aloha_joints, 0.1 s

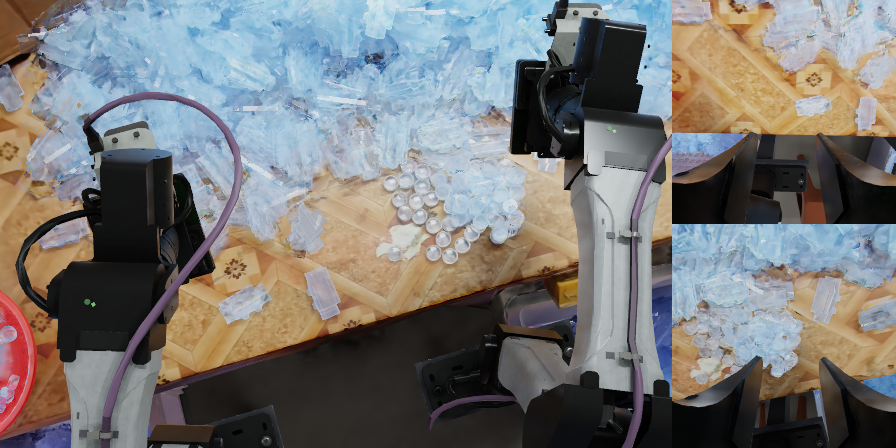R joints -23 73 64 -53 -4 -6, 259 -300 165, 46 -12 -88, -27 -96 -2, 46. L joints -18 69 76 -72 -9 -16, 229 143 221, 44 2 -90, 1 -100 -2, 47. Camera 61 4 1058, 17 -5 -98, -28 -96 0
[-0.311, 1.210, 1.320, -1.249, -0.156, -0.282, 0.54, -0.405, 1.271, 1.110, -0.918, -0.076, -0.101, 0.53]

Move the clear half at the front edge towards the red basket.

[-0.445, 1.177, 1.228, -1.197, -0.234, -0.453, 0.53, -0.461, 1.248, 0.975, -0.737, -0.047, -0.062, 0.53]
